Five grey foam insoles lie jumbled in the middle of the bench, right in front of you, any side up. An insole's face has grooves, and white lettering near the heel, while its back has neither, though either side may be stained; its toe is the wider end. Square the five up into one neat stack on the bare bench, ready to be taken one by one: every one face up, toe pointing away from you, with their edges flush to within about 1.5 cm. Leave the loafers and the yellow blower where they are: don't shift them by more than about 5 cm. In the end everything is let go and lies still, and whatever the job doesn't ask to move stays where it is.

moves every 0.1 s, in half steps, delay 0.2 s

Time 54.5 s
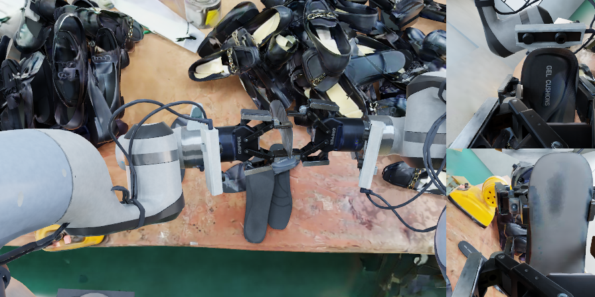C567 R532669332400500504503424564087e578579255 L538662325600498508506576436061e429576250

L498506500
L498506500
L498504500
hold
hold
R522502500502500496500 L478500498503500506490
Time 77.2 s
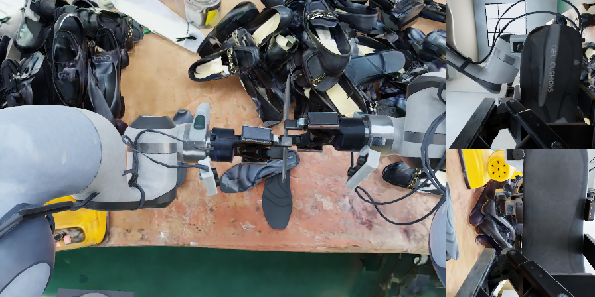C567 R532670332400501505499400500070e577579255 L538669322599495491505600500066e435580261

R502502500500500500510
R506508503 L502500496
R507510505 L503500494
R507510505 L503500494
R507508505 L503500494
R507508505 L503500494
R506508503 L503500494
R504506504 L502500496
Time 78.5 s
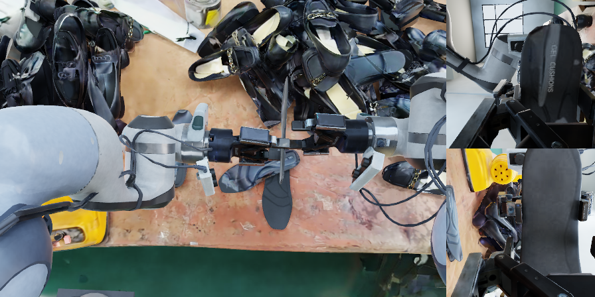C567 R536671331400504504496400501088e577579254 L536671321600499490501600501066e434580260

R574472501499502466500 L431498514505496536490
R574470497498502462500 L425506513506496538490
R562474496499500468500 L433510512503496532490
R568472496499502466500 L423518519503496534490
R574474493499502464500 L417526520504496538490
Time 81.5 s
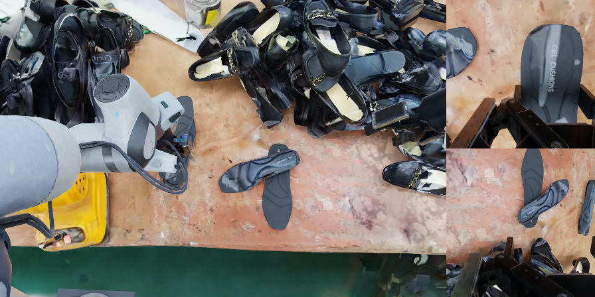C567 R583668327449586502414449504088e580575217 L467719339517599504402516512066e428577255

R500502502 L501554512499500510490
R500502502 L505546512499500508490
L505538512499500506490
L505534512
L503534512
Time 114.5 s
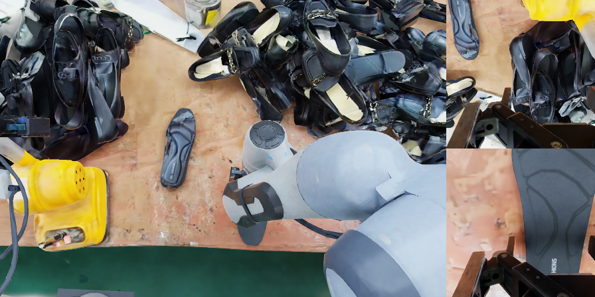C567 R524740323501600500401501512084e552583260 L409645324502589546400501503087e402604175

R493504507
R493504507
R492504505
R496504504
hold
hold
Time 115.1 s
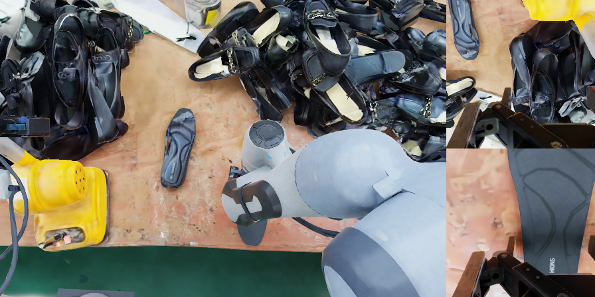C567 R524740324500600500401500512084e551584261 L409645324502589546400501503087e402604175

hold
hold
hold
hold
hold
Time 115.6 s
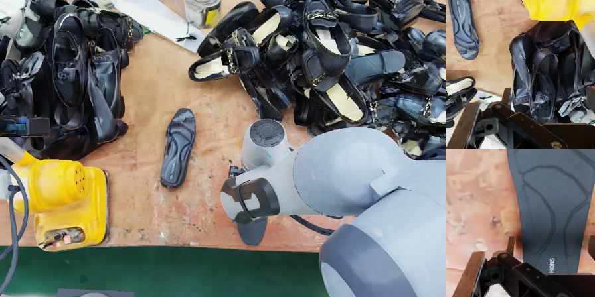C567 R524741324500600500401500512084e551584261 L409645324502589546400501503087e402604175

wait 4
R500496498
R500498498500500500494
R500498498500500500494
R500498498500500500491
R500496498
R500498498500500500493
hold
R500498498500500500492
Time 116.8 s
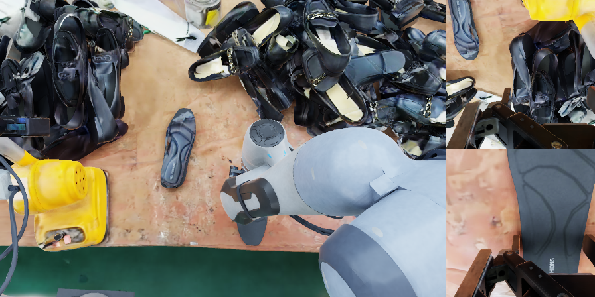C567 R524741324500600500401500512075e551584261 L409645324502589546400501503087e402604175

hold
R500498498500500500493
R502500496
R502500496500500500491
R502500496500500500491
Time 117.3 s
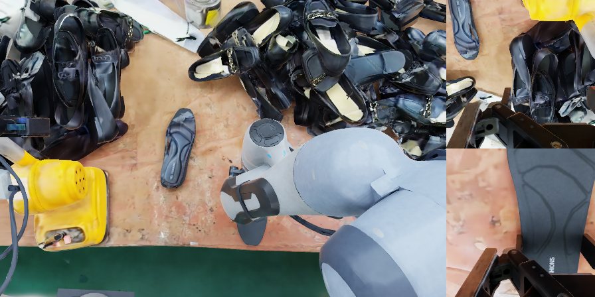C567 R523740324500600500401500512068e551584261 L409645324502589546400501503087e402604175

R502500496500500500477
R502500496500500500477
R502482496500500500477
R502464496
R502432496
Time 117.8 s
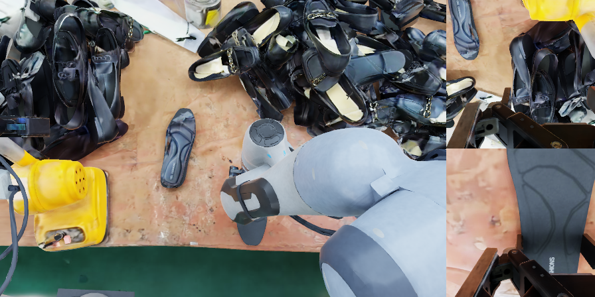C567 R523740324500600500401500512067e551584260 L409645324502589546400501503087e402604175

R502404498
R504416500
R506440497
R506470497
R508492497
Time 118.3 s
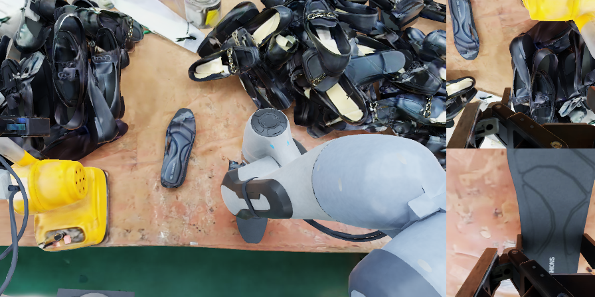C567 R523730324499600499401499511067e556580254 L409645324502589546400501503087e402604175

R506502499
R506502503
R503502506
R501500506
R501500506
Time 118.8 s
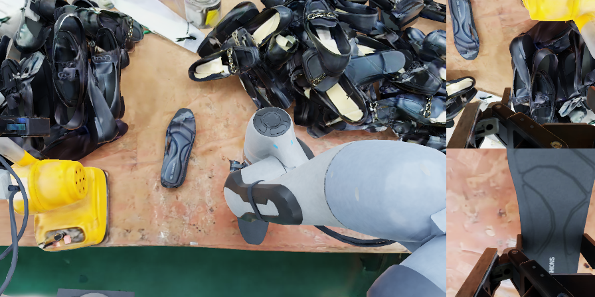C567 R523728323499600500401499511067e559579251 L409645324502589546400501503087e402604175

R498500504
R498500504
R498500504
R498500504
R498500504
R496498504500482500490
R496494504500466500490
R492492505500452498490
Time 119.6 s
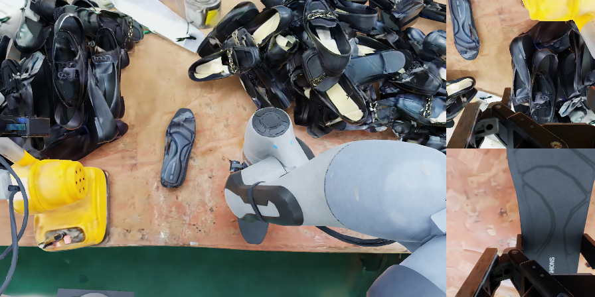C567 R524728323500600500401500511067e559579251 L409645324502589546400501503087e402604175

R488490505498444498490
R482488506498442498490
R478488504496440498490
R476488506496440498490
R474488506496440498490
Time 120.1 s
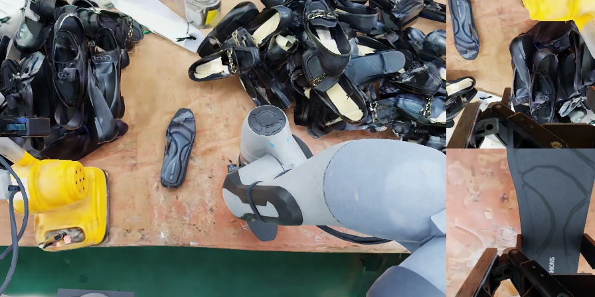C567 R522726324501600501401501484067e558579251 L409645324502589546400501503087e402604175

R473490509498440498490
R471490511498440498490
R467492513496440498490
R465494513496440498490
R461496518496440498490
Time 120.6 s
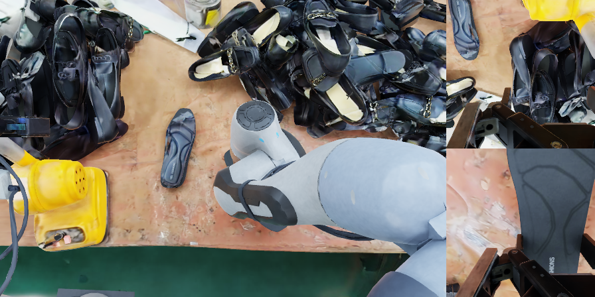C567 R517724326501600501414502450067e558579251 L409645324502589546400501503087e402604175

R459498518496440498490
R458500520496440496490
R456500520496440496490
R454500522494440497490
R452500523494438499490
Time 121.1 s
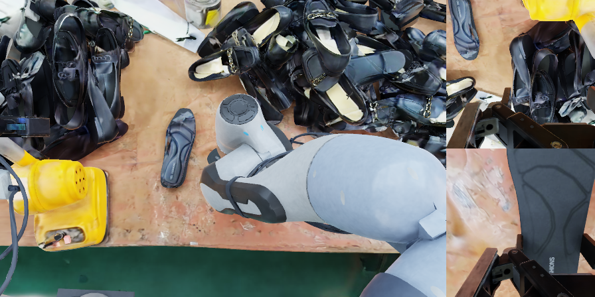C567 R509721328502600501437502422067e556579252 L409645324502589546400501503087e402604175

R452502525494438499490
R452502525494440499490
R450502523494440499490
R450502523494440499490
R448504525494440499490
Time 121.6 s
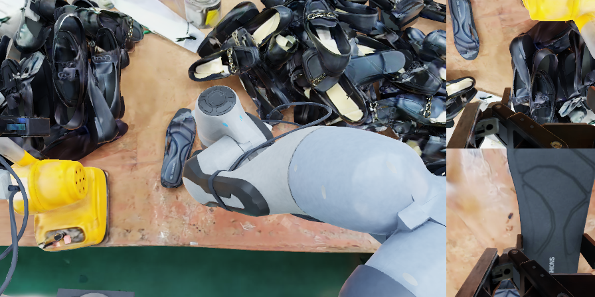C567 R500719331503600501469502405067e552581255 L409645324502589546400501503087e402604175

R448504525494440499490
R448506525494440499490
R448506525494440499490
R448506523494440499490
R450506523494440499490
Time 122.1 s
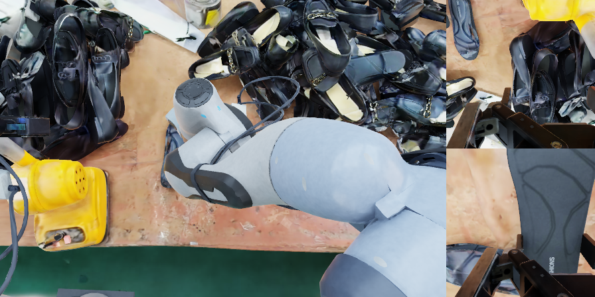C567 R491718334503600501505501400067e549584258 L409645324502589546400501503087e402604175

R450506523494440499490
R452508523494440499490
R454508522492440499490
R454510520492440499490
R456512520492440499490
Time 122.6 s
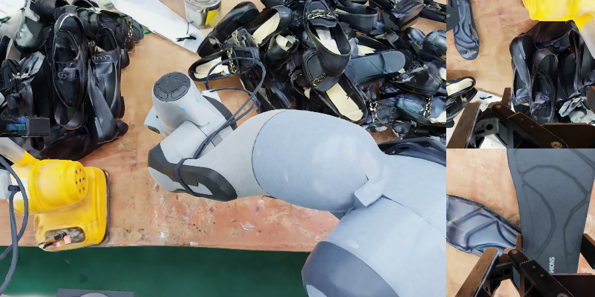C567 R482717337505600502540500408067e545587262 L409645324502589546400501503087e402604175

R457512518492440499490
R459514518492440499490
R461514516492438499490
R465514515492438501490
R467514513490440501490
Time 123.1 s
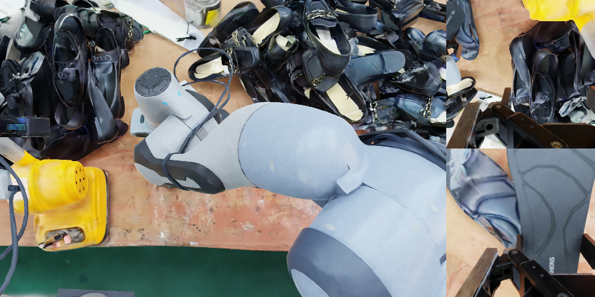C567 R475718340506600502570497428067e542590266 L409645324502589546400501503087e402604175

R473516511490440501490
R477516510490440499490
R481518510490440501490
R483518508490440501490
R486526505492452501490
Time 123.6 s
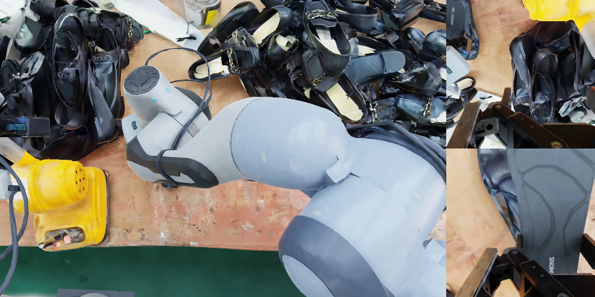C567 R470719342507600502591495458067e541593270 L409645324502589546400501503087e402604175

R490532503492464501490
R492534501494476501490
R490532501494482503490
R490530501494486503490
R488528503494490505490
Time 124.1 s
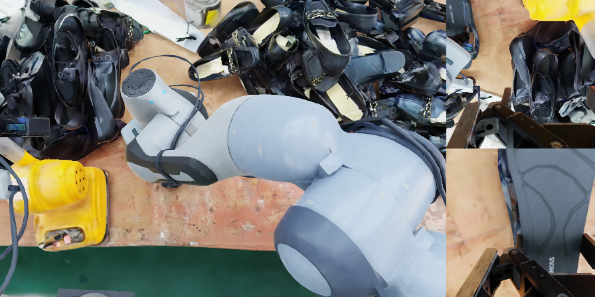C567 R470723342508600501598492480067e540595273 L409645324502589546400501503087e402604175

R488526505497492506490
R486528505497494506490
R488522505497494506490
R490518503496494504490
R490512505496494504490
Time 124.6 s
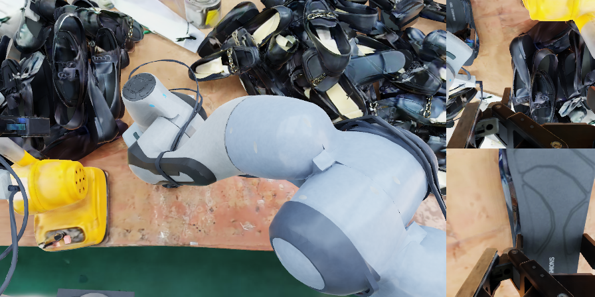C567 R470726342509600501598492483067e539597274 L409645324502589546400501503087e402604175

R488508505497496506490
R488508505497496506490
R488508503497496506490
R490508503496496504490
R492508501
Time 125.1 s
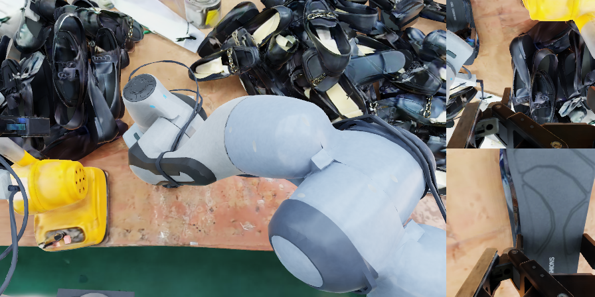C567 R469727342508600501598492484067e539598275 L409645324502589546400501503087e402604175

R494504501
R496502498
hold
R500498496
R500496498
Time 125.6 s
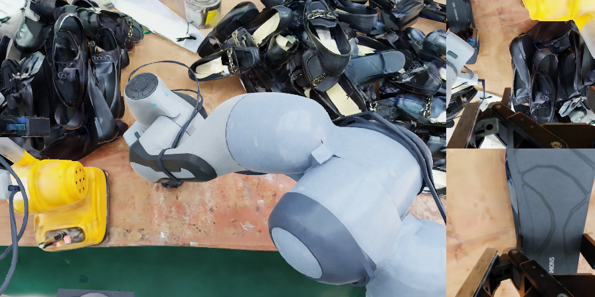C567 R468728343507600500599493486067e539599277 L409645324502589546400501503087e402604175

R502498498
hold
R502498498
R502498498
R502498498
R502498498
R502498498500500500517
R502498498500500500517
R502498498500500500517
R502498498500500500512
R502498498
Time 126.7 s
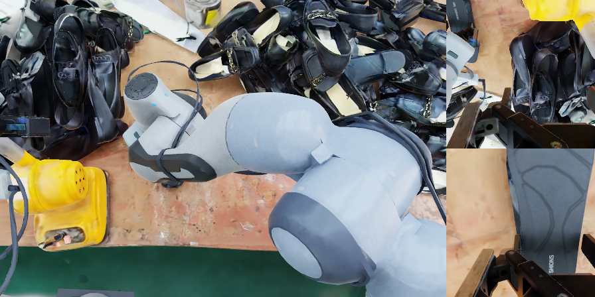C567 R468728343506600500599494486078e539599277 L409645324502589546400501503087e402604175

R502498498
R502498498
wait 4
R504476498
R504454498
R504412498
R507378493
